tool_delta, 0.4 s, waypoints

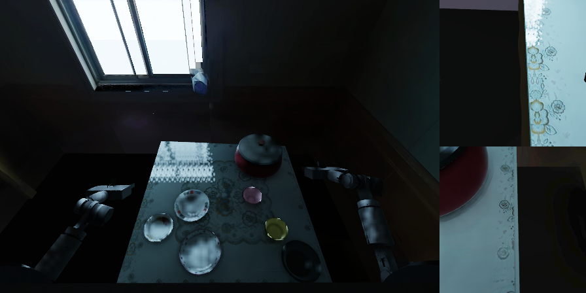R 511 812 653, 1 67 74, 100 0 -1, 96. L -512 864 579, 2 66 75, 100 -3 0, 96. Base. Camera 1062, 0 70 71, 100 0 0

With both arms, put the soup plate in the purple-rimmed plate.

L500500500 B515500500
